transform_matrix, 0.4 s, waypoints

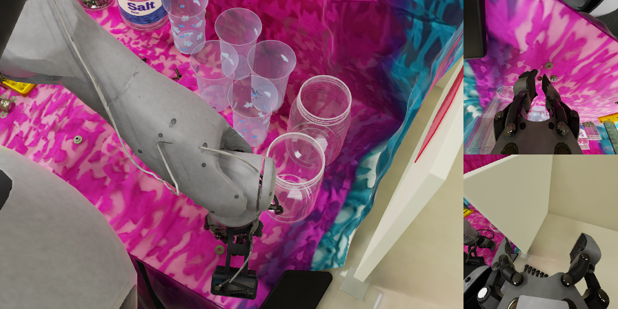R 355 -443 350, 89 37 -27, 38 -92 0, 121. L 299 -97 34, 0 1 -100, -40 92 1, 8. Camera 28 -253 971, 39 22 -89, 50 -87 0
right matrix: 0.246 0.384 0.890 0.355 0.101 -0.923 0.371 -0.443 0.964 -0.001 -0.266 0.350; gripper: 0.121
left matrix: -0.917 -0.399 0.004 0.299 -0.399 0.917 0.007 -0.097 -0.007 0.005 -1.000 0.034; gripper: 0.008

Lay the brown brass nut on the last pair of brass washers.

left matrix: -0.901 -0.435 0.002 0.288 -0.435 0.901 0.000 -0.091 -0.002 0.000 -1.000 0.040; gripper: 0.000
